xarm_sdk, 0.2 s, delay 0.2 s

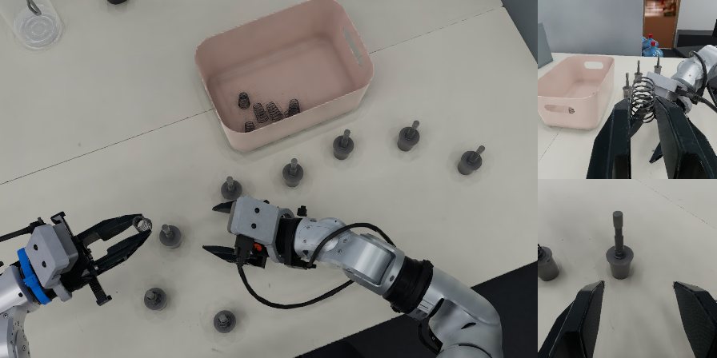R 304 16 64, 47 77 -43, 86 -52 1, 52. L 294 100 215, 20 -98 -4, -98 -20 1, 17. Camera 73 17 954, 29 -10 -95, -32 -95 0
right.set_servo_cartesian([304.2, 16.1, 63.7, 178.8, -64.8, 60.0])
right.set_gripper_position(540)
left.set_servo_cartesian([294.3, 99.7, 214.7, 165.2, -87.4, -63.4])
left.set_gripper_position(175)

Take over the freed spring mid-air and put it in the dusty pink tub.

right.set_servo_cartesian([293.3, -64.2, 138.9, 179.8, -76.5, 68.9])
right.set_gripper_position(264)
left.set_servo_cartesian([306.7, 1.3, 170.9, 162.2, -86.4, -74.6])
left.set_gripper_position(21)
